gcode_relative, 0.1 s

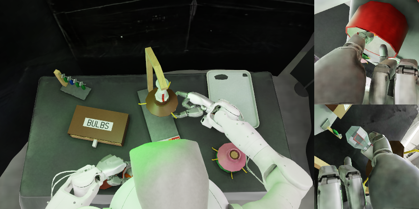R 464 -45 169, -18 92 -34, -98 -19 0, 61, tips -55 -60 201, -53 -132 200, -26 -78 97, -6 -80 91, 13 -86 81. L 216 140 45, -16 -47 -87, 95 -32 0, 23, tips -44 80 194, -44 112 194, -25 79 97, -4 81 92, 15 86 82. Camera 48 38 1169, 40 -2 -92, -3 -100 0

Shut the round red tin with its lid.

T1 G91 G1 X0.0 Y0.0 Z0.0 A0.0 B0.0 C0.0 S63.2
T2 G91 G1 X0.0 Y-0.1 Z7.7 A0.0 B0.0 C0.0 S25.8
